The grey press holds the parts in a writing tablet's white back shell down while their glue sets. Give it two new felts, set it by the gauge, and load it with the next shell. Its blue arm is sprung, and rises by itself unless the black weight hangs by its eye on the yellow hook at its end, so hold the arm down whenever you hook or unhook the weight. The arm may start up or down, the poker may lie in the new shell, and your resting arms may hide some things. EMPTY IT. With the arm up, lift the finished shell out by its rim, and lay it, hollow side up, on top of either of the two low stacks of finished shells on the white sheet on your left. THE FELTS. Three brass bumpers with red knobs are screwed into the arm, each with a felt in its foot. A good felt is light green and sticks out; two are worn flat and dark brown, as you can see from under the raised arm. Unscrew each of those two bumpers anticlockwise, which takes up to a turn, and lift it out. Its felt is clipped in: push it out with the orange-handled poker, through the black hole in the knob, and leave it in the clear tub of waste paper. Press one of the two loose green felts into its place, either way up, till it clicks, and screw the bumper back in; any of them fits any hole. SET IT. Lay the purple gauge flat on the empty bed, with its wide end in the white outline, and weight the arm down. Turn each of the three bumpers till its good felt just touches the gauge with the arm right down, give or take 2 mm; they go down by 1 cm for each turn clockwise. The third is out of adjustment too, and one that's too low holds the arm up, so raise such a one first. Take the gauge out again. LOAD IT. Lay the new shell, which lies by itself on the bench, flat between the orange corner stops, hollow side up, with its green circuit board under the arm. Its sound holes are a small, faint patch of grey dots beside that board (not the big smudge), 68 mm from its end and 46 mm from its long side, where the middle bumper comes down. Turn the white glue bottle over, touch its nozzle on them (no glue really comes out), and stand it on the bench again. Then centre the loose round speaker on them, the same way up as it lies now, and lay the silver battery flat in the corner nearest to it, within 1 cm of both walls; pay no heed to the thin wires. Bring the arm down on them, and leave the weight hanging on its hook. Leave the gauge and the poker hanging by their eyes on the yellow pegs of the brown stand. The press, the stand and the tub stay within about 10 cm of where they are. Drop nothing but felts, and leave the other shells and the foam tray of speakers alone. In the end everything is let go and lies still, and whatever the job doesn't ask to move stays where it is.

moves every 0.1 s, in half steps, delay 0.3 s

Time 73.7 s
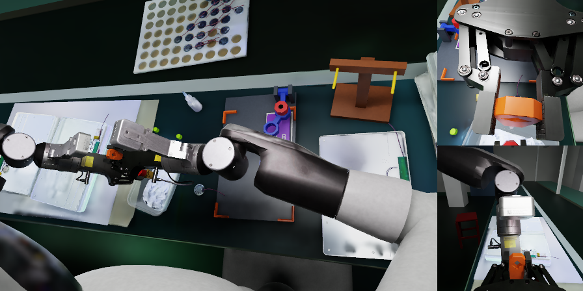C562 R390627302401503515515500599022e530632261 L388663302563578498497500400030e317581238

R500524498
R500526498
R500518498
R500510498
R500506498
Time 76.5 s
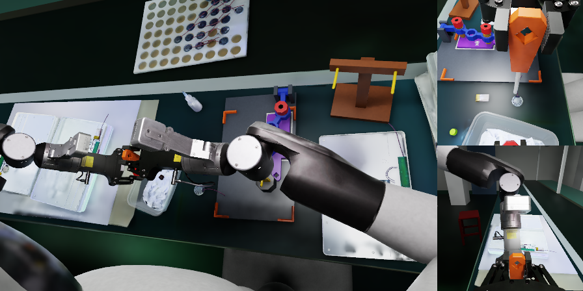C562 R405624299401504515515499599022e540632253 L388663302563578498497500400030e317581238

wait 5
R550502501497500492490 L506488540504500500490
R601504502495500486490 L512476581508500499490
R628508511496504484490 L518480601510502499490
R630510509496506482490 L518492603508502499490
R628514509494508482490e571444427 L518512599506500499490
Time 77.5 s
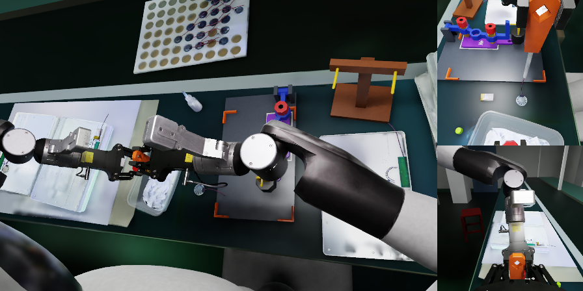C562 R413624298401507514514501599022e546630248 L388662308563578499497501400030e317583241

R627514507494508482490e561442424 L516528595
R627522503495510486490 L502556562494502505490
R627526501495512486490 L491580533485502510490
R624538498495516488490 L495554511489500507490
R622544496497520490490 L502518500
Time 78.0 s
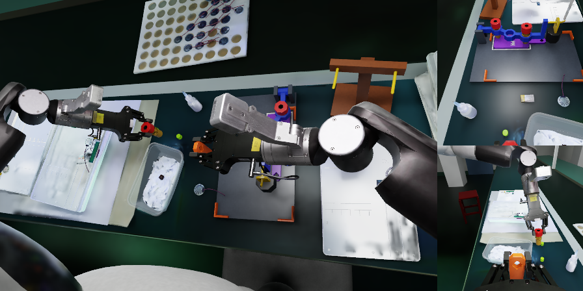C562 R445626299404521517518503598022e564614232 L391665332562579503497506400030e323591258

R618560490495524490490
R615566488497528490490
R615572482497532490490
R614574478497536490490
R612574473497538490490
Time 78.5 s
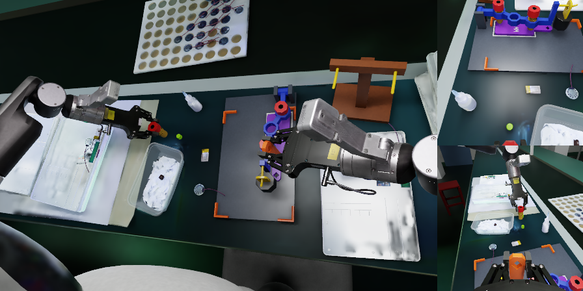C562 R475635299409527532535503594022e573591214 L390673335559581499497501400030e327595265

R611574469497538490490
R568548479497522494490
R523520490498506496490e497484510
Re499490510
R502504498
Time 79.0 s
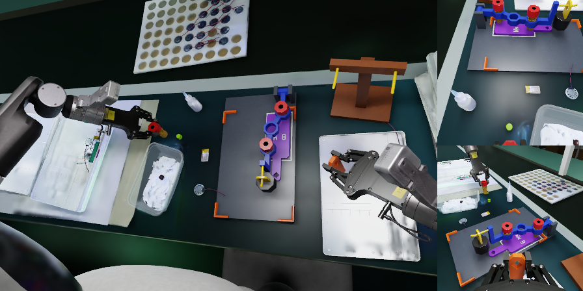C562 R501651294425532558562500579022e572570208 L390673335559581499497501400030e327595265

hold
hold
hold
L530504499
L560508498498500502490
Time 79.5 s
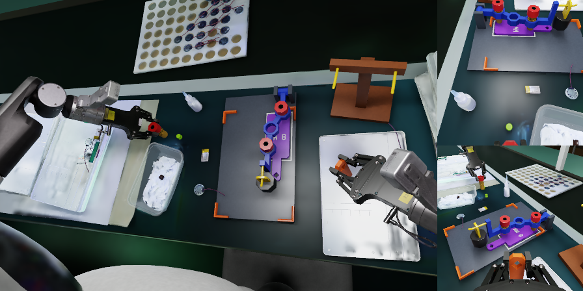C562 R503652293427534559563500578022e572568209 L390673335559581499497501400030e327595266

L556514494
L534516499
L512520501
L504520500
L498520500
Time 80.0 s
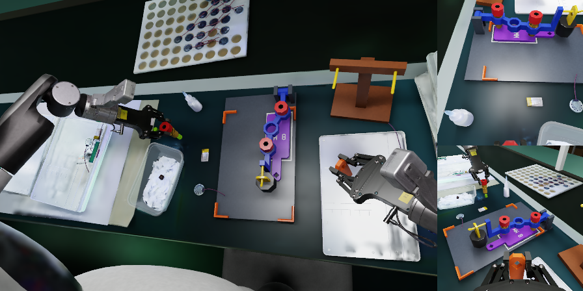C562 R503652293427533559563500578022e572568209 L398675335558581498497500400030e329596268

L498524500
L496522500
L490520499
L486518499
L486518499
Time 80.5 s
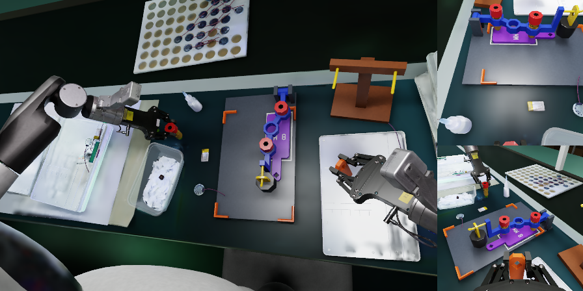C562 R503652293427533559563500578022e572568209 L401677335560580498495500400030e330598269

L486518499
L486518499
L486518499
L486518499
L486518499
L486518499
L486518499
L486518499
L486518499
L486518499
L486518499
L492510501500498502490
L498502500500500500490
L494502501500500496490
L490502501499498490490
L486502499499496488490
L486502499497496490490
L490502499
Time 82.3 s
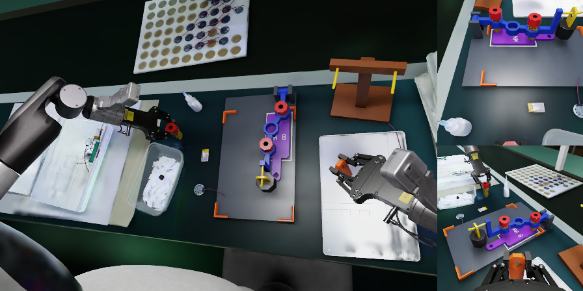C562 R503652293427533559563500578022e572568209 L401677335563578498495501400030e330598269

L494504499
L498502498
L498502498
L498502498
L498502498
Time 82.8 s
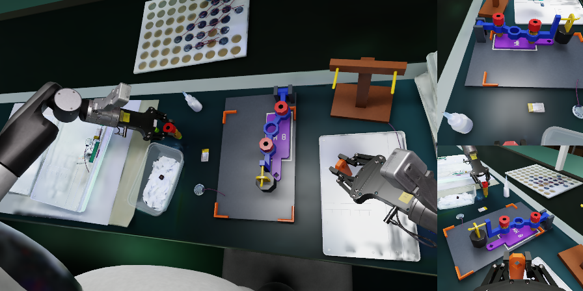C562 R503652293427533559563500578022e572568209 L399677335566575498497500400030e330599268

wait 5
L500498500
L500494500500502498490
L500492500
L502488504
L503488506
L503490506
L505492506
L505492506
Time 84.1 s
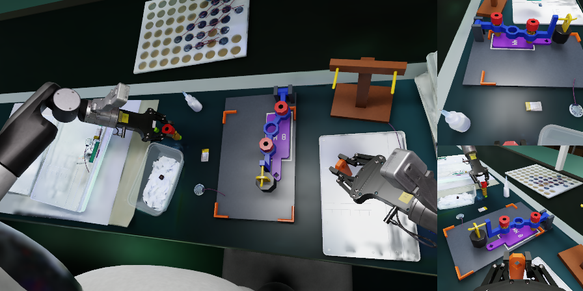C562 R503652293427533559563500578022e572568209 L399677334567575497496499400030e329598268

L503492506
L502494504
L502496502
hold
hold
hold
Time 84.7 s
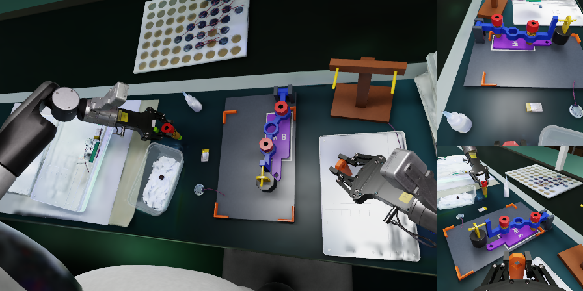C562 R503652293427533559563500578022e572568209 L399676334567574497496499400030e329598268

hold
L500502500502498498490
L500504500502498496490
L498510496
L498510498
L500510500
L500510500
L498508500
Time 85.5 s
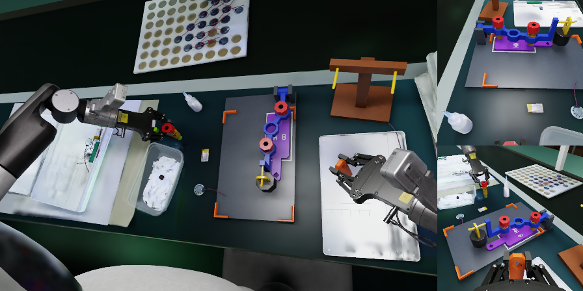C562 R503652293427533559563500578022e572568209 L399676335568573498497501400030e329599267

L498506500
L500504500
L500504498
L500504498
hold
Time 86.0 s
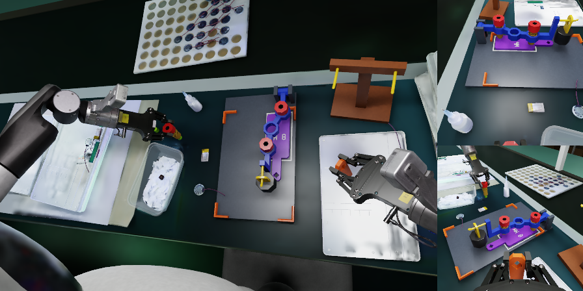C562 R503652293427533559563500578022e572568209 L399677335568573499497501400030e329599267

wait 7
L498504498
L498504496
L497506494
L495508492
L495512492
L495514490
L493518491
L493520489
L493520491
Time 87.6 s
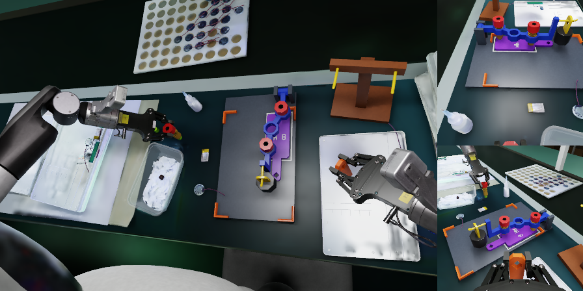C562 R503652293427533559563500578022e572568209 L399677335569572499497502400030e329599267

L493520491
L493520491
L493520491
L493520491
L493520491
L493520491
L493520491
L493520491
L493520491
L493520491
L493520491
L493520491
L493520491
L493520491
L495514492
L496508496
L498504500
L500498502
L500498500
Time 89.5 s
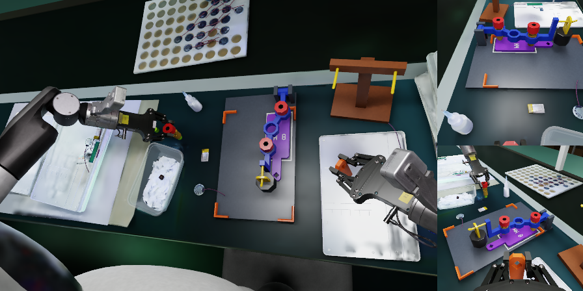C562 R503652293427533559563500578022e572568209 L399677335570572499497502400030e329599267

L498496498
L498496498
L498498498
hold
hold
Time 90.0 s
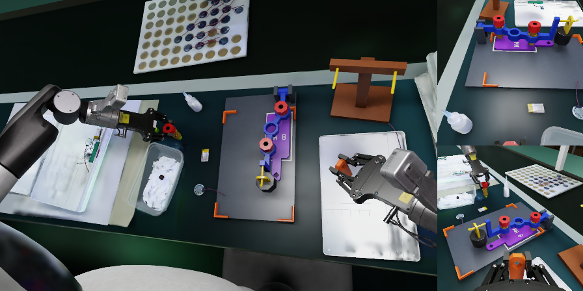C562 R503652293427533559563500578022e572568209 L399677335568573499497501400030e329599267

hold
hold
hold
hold
hold
L500502500
hold
hold
L500506500
L500508500
L500506500
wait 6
L500504498
L498508496
L498510496
L498512496
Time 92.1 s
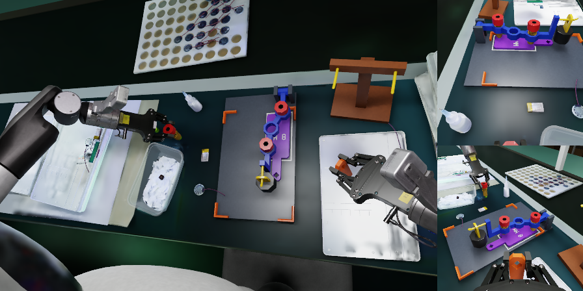C562 R503652293427533559563500578022e572568209 L399678334568573499497501400030e329599267

L500506498
hold
hold
hold
hold
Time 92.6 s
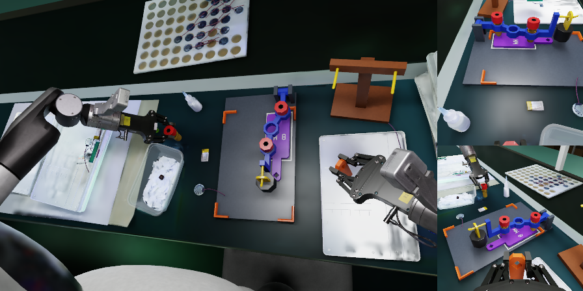C562 R503652293427533559563500578022e572568209 L399680334569573499497501400030e329599267

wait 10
L500482498
L500460498
L522444500500494500490
L544444502502488498490
L584448494502478496490
L610454491502468496490
L625454483502470496490
L625456481500470498490
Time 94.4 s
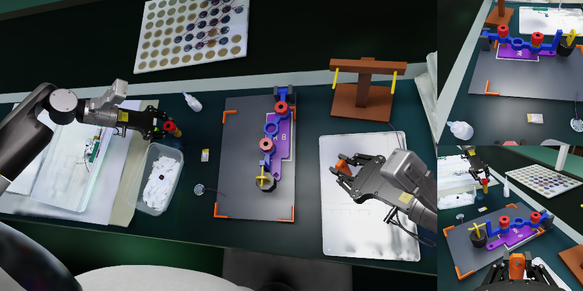C562 R503652293427533559563500578022e572568209 L407669335568573507509500400030e328597266

L627456481500470498490
L629456479500472498490
L630460477500474498490e565576546
L634464476502474498490e589594549
L640482472500476496490
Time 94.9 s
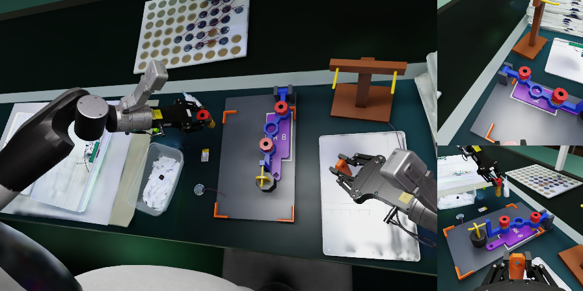C562 R503652293427533559563500578022e572568209 L438659333563572529541501409030e334603270

L640496474498476496490
L594522476496486496490
L547544483
L510534497e500496504
L504510496e497488506
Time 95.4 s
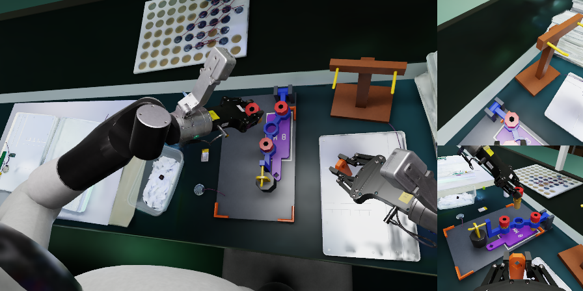C562 R503652293427533559563500578022e572568209 L465657329555572542560501420030e354621279

L498496504
hold
hold
hold
hold
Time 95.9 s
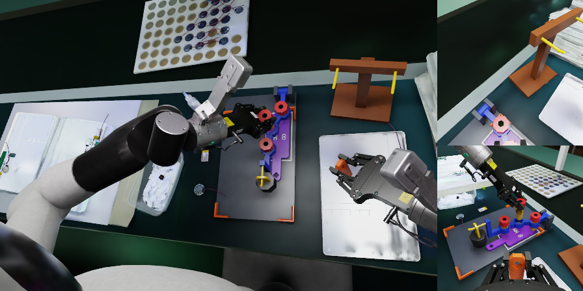C562 R503652293427533559563500578022e572568209 L469662328555572542561500421030e358623280

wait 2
L500506500
L498514500
L496522498
L498522498
L500522498e501494506
L500520498e501492506
L498512500
L498504500
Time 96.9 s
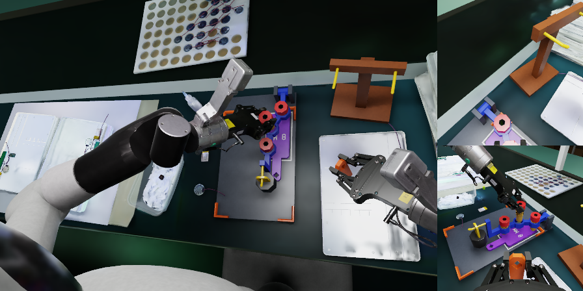C562 R503652293427533559563500578022e572568209 L469666328555572542561500421030e357623280

hold
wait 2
L500518500
L500536500
L498540498
L498530500
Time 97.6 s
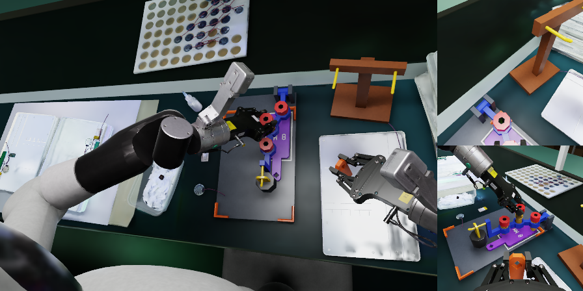C562 R503652293427533559563500578022e572568209 L469667328555572542561500420030e357622280

L498516500498498502514
L496516498498498502511
L498508498498500502509
L500504498
hold
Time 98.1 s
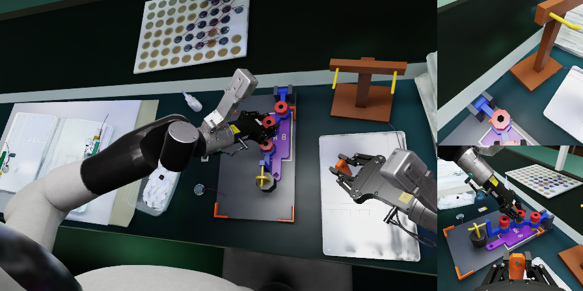C562 R503652293427533559563500578022e572568209 L469673329555572542561500421035e357624279

hold
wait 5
L498478500
L498458500
L498456498504514500500
L495468494504528500500
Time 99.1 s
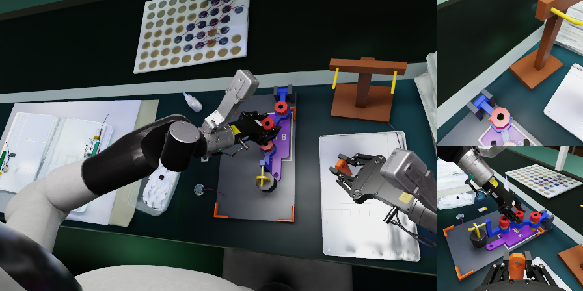C562 R503652293427533559563500578022e572568209 L468673328554573541561500421040e357623280

L485484493502546502500
L481494492502562504500
L474498497505566506500
L478498502505542506500
L476500500503548506500
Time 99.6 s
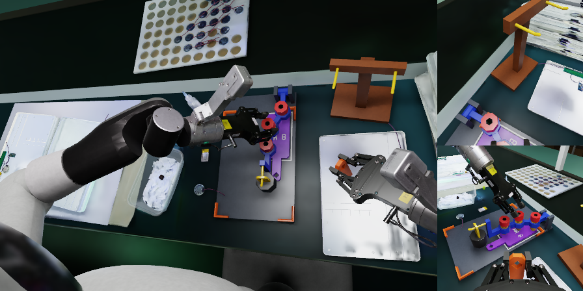C562 R503652293427533559563500578022e572568209 L469666325564573525537500407040e353614283

L478500484501572506500
L471496495503580508500
L473496493503582508500
L475498490505582508500e582478540
L488498497503546506500
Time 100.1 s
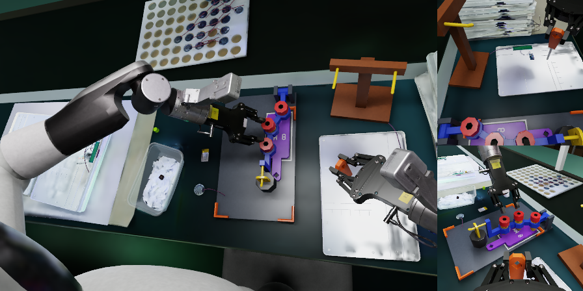C562 R503652293427533559563500578022e572568209 L463666320565575487479501402040e354599290

L500500504500510502500
hold
hold
hold
hold
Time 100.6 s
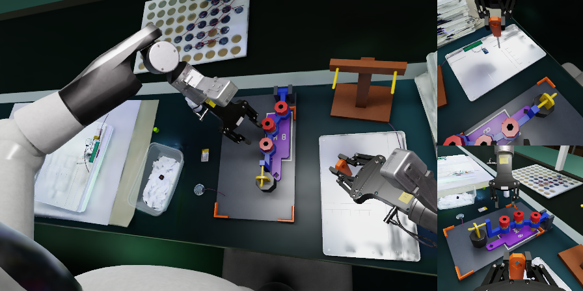C562 R503652293427533559563500578022e572568209 L459665319551578462440500420040e366595297

L515514486
L531526473
L533530471
L526528477
L517528486e515498505
L509528491e513496505
L502516500502500502460
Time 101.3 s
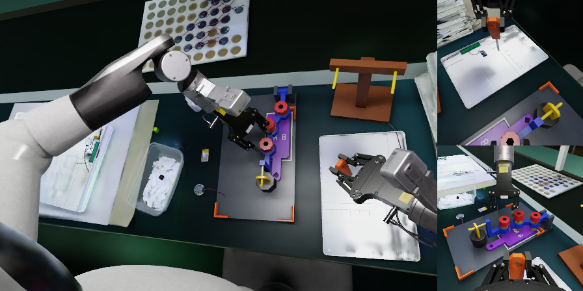C562 R503652293427533559563500578022e572568209 L464670315551577462439500420040e368597297

L502504502502500502460
L502500502502500500472
L500500500502500500471
L500500500500500500471
L502492502
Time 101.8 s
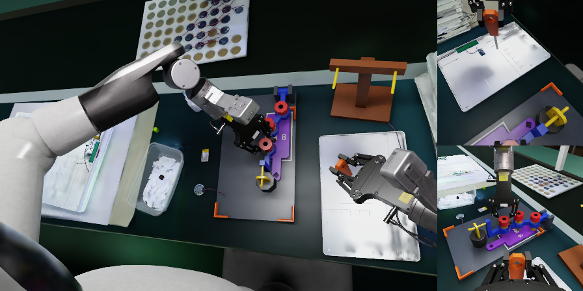C562 R503652293427533559563500578022e572568209 L466674313550578462439500421030e371597298

L500484502
L500486500
L500492500
hold
hold
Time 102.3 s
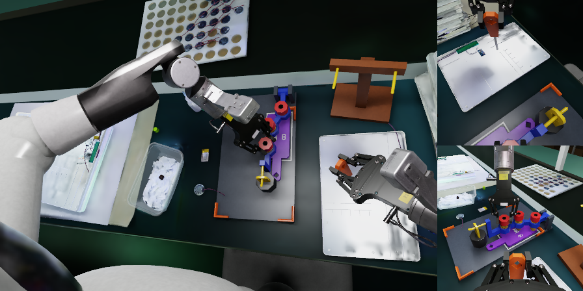C562 R503652293427533559563500578022e572569209 L466673313550578462439500421030e370596298

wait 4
R459474508501486506490 L502478500
R415446517503470512490 L502456502
R396428525508466515490 L502434502
R396426525507468513490 L500424502
R392426521507470513490 L478430500502496500490
R389426519508472515490 L455442496502492500490
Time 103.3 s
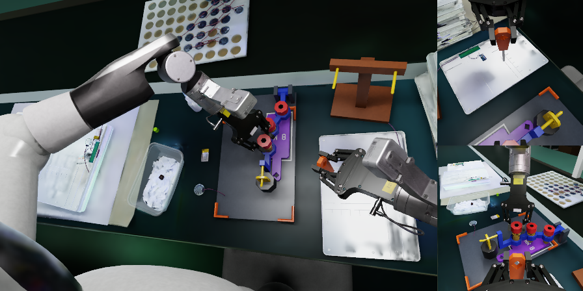C562 R492646295418530548551502586022e573575210 L466666313550578462439500420030e368593298

R385436514508476515490 L417468492500484498490e410466463
R383444514507480513490 L390488489498478498490e390474445
R378458506507484513490 L374508488498476502490
R374466503508486515490e442620562 L378512486498474500490
R373476499506488516490e430614561 L378516486500474500490
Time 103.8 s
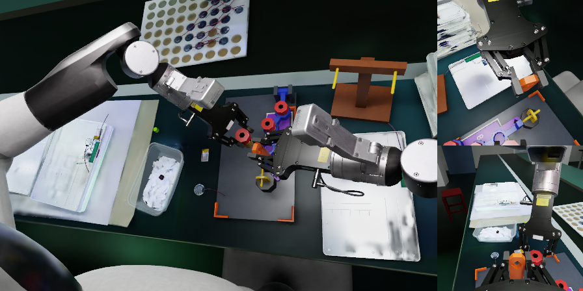C562 R465632299406520528529503596022e571601217 L455652312554577466446500416030e355585292

R373480501504492518490 L376520484500472500490
R373488499504492516490 L380522482500472500490
R373490497503494514490 L378522482500472500490
R375492496503494512490 L379522480500472500490
R375492494503494512490 L379524480500470502490
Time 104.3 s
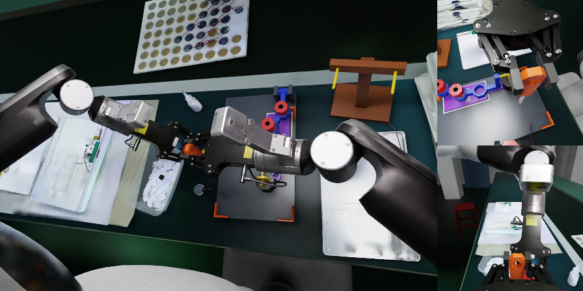C562 R430626299402507518518501598022e554629233 L420656308561577480469500405030e328583267

R423492498503496508490e432538521 L381530480500470502490
R473494495e470518501 L381532480500470502490
L428522487500482502490
L476510496500494500490
hold
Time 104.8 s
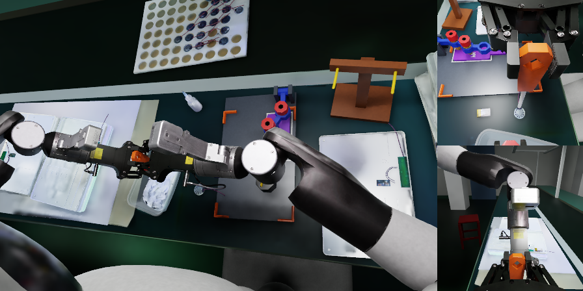C562 R408625298401499515515499599022e537641243 L393661304563577495491501400030e318583244

hold
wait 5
R466500505
R431500511500500504490
R413496511501500506490
R413496511503500506490
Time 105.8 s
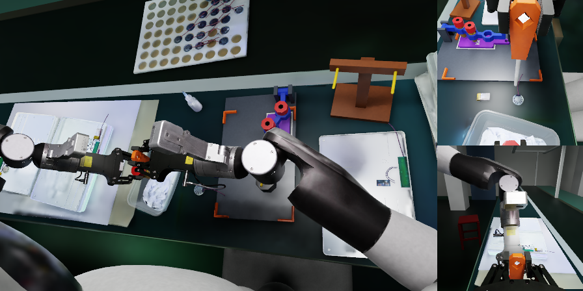C562 R407626299401499516516500599022e535642243 L387663303563578498497501400030e317582237

R430498507
R448502505
R474508505
R490512501e485508493
R498520502e493508489
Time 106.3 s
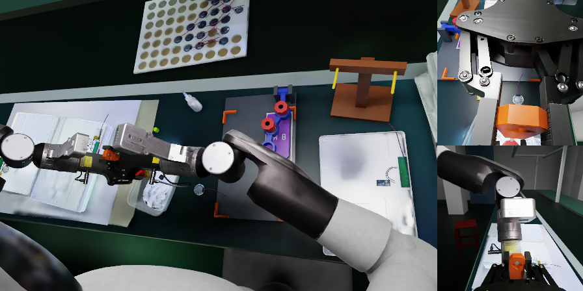C562 R388626302401496516516499599022e520645249 L387663303563578498497501400030e317582237

R498520500
R500512500
R500506500
hold
hold
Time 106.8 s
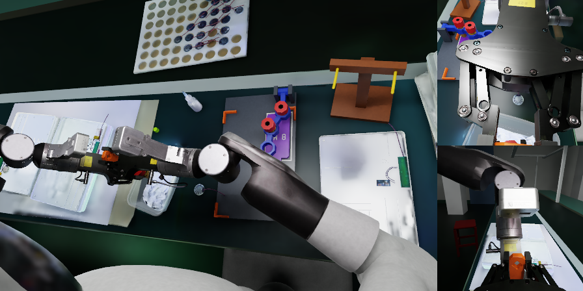C562 R386630302401495516516499599022e517646249 L387663303563578499497501400030e317582237

R498528500
R498552500
R498562500
R496554500
R496542500
R498534500
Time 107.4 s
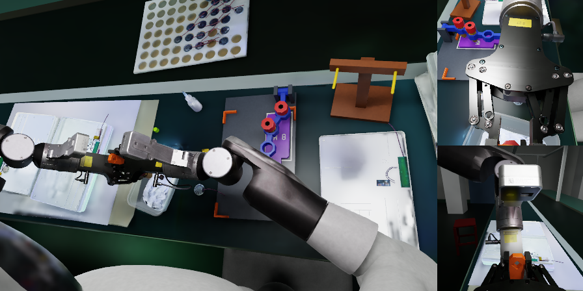C562 R386636302401495516516498599022e516647247 L387663303563578499497501400030e317582237

R498518498
R500508498
R502460500
R504420500
R508394499
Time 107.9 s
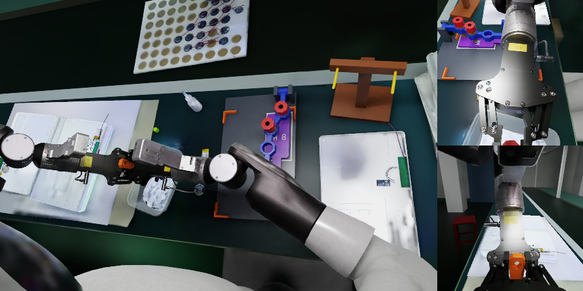C562 R385645302401496516516499599022e516648247 L387663303563578499497501400030e317582237

R510398499
R554434493e535498486
R595468484e566500459
R615496484
R615496482
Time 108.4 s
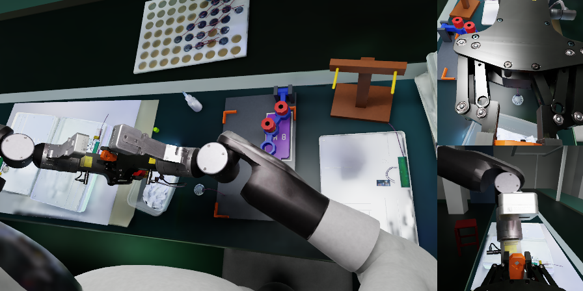C562 R388626302401496515515499599022e519646248 L387663303563578498497501400030e317582237

R569498491
R522502498
R500496496
R500496496
hold
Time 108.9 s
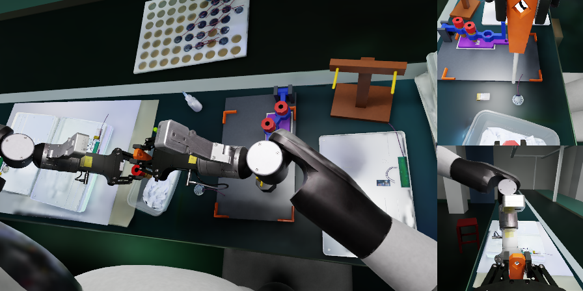C562 R410624299401496516516499599022e535644238 L387663303563578498497501400030e317582237

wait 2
R552506513505520506490 L478490540500496500490
R603514528507540511490 L456478581502492498490
R626532530505548510490 L446486602504492498490
R623532526505548508490 L444502602504492498490
R623530524505546508490 L452526601500490496490
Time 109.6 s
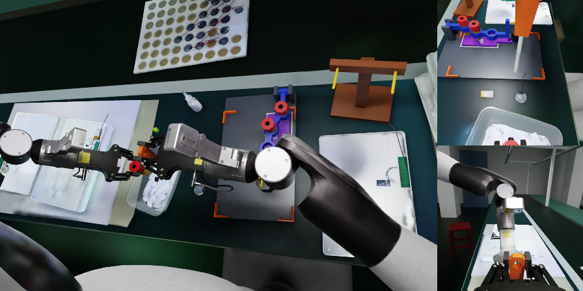C562 R417623301404491525526496597022e538643232 L384662308563577499498500400030e317582240

R623530522505546508490e522474399 L457544597498490496490
R625532522503548506490e511476404 L467562590496494496490
R625530522501548506490 L473568587494494497490
R624530518498548504490 L487546550496496498490
R624528518498548504490 L497518512
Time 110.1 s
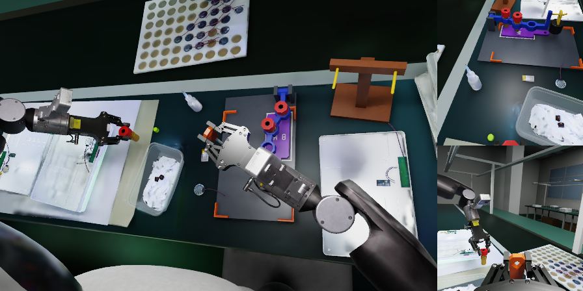C562 R449628309425480563565494576022e549637207 L372666334566575506507502400030e322585257

R622530514496548504490
R624534514494550503490e472496439
R624536512492550503490e462504442
R628536511490552503490
R628536509484554502490
